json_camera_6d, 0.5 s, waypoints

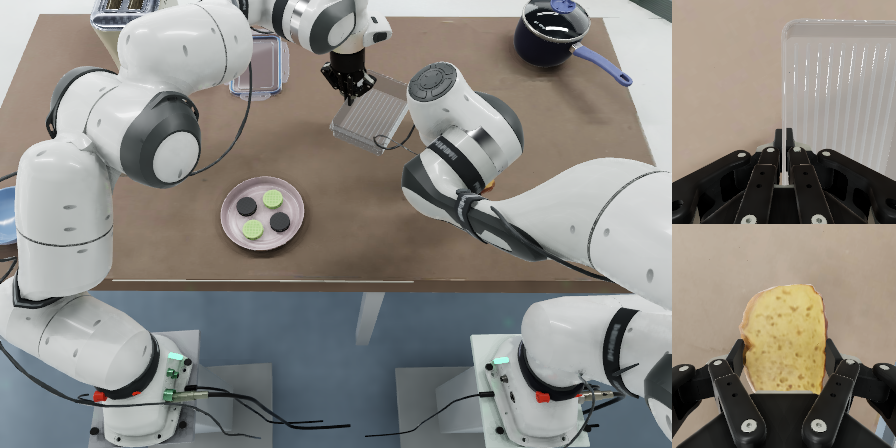R 259 -87 934, 38 32 87, 27 86 -43, 71. L 31 -293 1085, 6 48 88, 88 39 -27, 6. Camera 911, 1 -45 -89
{"right": {"position": [0.259, -0.087, 0.934], "rotation": [0.884, -0.401, -0.241, 0.272, 0.859, -0.433], "gripper": 0.071}, "left": {"position": [0.031, -0.293, 1.085], "rotation": [0.467, -0.789, 0.399, 0.883, 0.388, -0.266], "gripper": 0.006}}

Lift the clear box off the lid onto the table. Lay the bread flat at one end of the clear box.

{"right": {"position": [0.191, -0.139, 0.953], "rotation": [0.661, -0.749, -0.052, 0.691, 0.634, -0.348], "gripper": 0.072}, "left": {"position": [0.036, -0.279, 1.119], "rotation": [0.445, -0.799, 0.405, 0.894, 0.371, -0.250], "gripper": 0.000}}
